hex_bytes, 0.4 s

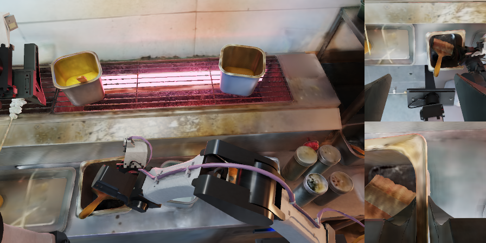R -164 749 288, -26 70 66, 96 25 12, 12. L -329 397 323, -1 89 46, 100 -2 6, 87. Camera 850, 0 83 56, 100 0 0

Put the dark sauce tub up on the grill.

ADC8F84987867F282DFFF800800800800800800000
